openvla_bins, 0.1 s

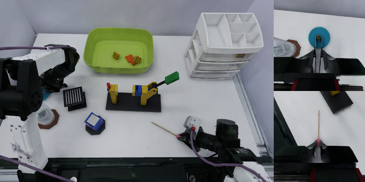R 186 194 683, -74 -11 66, 49 -75 43, 12. L -405 -14 750, -81 38 44, -13 -86 49, 33. Camera 704, 3 -49 -87

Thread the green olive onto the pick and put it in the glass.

128 128 128 128 128 128 0 128 128 128 129 128 128 0
